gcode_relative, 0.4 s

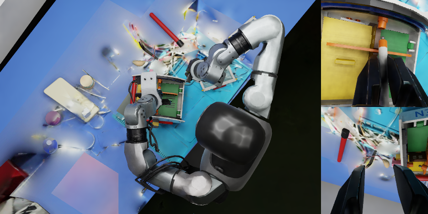R 225 -162 162, 40 -14 -91, -16 96 -22, 31. L 272 -50 99, 6 -51 -86, -81 -53 26, 10. Camera 130 154 1206, 10 -15 -98, -84 -55 0

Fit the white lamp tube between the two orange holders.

T1 G91 G1 X0.0 Y0.0 Z0.0 A0.0 B0.0 C0.0 S31.6
T2 G91 G1 X2.5 Y-5.2 Z-7.5 A-5.6 B-2.8 C0.2 S0.0
